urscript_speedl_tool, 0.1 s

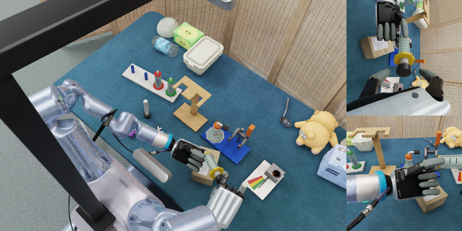R 146 959 330, 14 53 84, 37 -81 45, 56, tips 4 62 133, 5 139 141, -7 87 84, -25 86 81, -44 91 80. L 115 1002 428, 57 -63 -52, 74 67 0, 30, tips -1 69 136, 1 122 144, 11 83 87, 29 84 82, 48 90 80. Camera 1196, 0 86 51, 100 0 0

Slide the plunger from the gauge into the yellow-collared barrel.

speedl(in_tool([-0.021, 0.005, -0.014, 0.25, 0.24, -0.62]), a=5) # right
rq_move(91) # right
set_thumb([0.000, 0.000, 0.000]) # right
set_index([0.000, 0.000, 0.000]) # right
set_middle([0.000, 0.000, 0.000]) # right
set_ring([0.000, 0.000, 0.000]) # right
set_little([0.000, 0.000, 0.000]) # right
speedl(in_tool([0.000, 0.000, 0.000, 0.00, 0.00, 0.00]), a=5) # left
rq_move(255) # left
set_thumb([0.000, 0.000, 0.000]) # left
set_index([0.000, 0.000, 0.000]) # left
set_middle([0.000, 0.000, 0.000]) # left
set_ring([0.000, 0.000, 0.000]) # left
set_little([0.000, 0.000, 0.000]) # left
